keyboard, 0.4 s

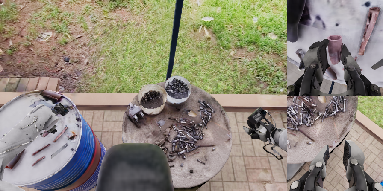R 463 944 327, -44 71 55, 78 0 63, 27. L -513 1096 370, -30 95 11, 74 31 -60, 21. Camera 1136, -1 89 46, 100 1 0

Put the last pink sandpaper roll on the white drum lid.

L> d1 f20 x21
